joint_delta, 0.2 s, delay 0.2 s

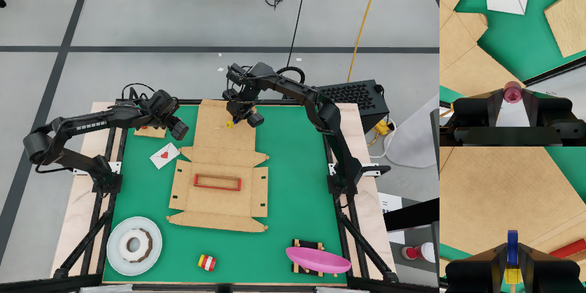R joints -37 133 121 -73 -24 -75, 227 -45 113, -27 32 -91, -77 -64 1, 11. L joints 34 77 51 -29 -6 -13, 207 186 140, 40 -41 -82, 67 74 -4, 28. Camera -284 9 1012, 40 1 -91, 1 -100 -1

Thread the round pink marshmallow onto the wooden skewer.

R500500500500500500489 L446486488539461473494
